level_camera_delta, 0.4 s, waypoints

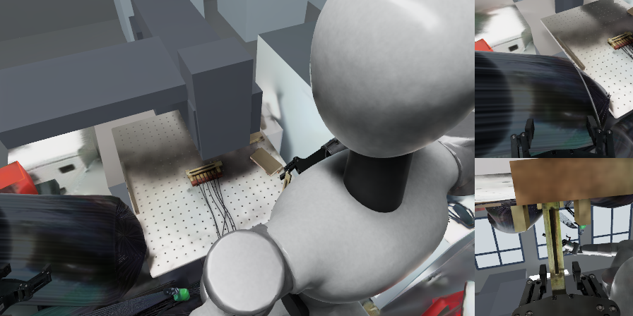R 144 710 525, -83 18 -54, 54 -1 -84, 35. L -395 588 223, 0 56 83, 100 0 0, 70. Camera 816, 0 76 65, 100 0 0

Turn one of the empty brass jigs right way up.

R499493503520500472501
